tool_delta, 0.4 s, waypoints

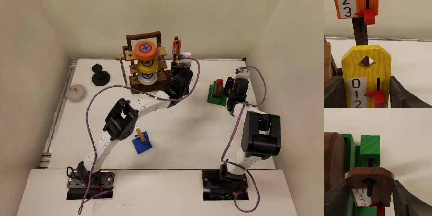R 377 839 617, 23 40 89, 97 0 -25, 39. L 91 743 679, -4 5 100, 100 2 3, 40. Camera 964, 1 86 50, 100 -1 0

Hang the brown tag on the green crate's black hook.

R498500504500499500489 L500500500500500500498
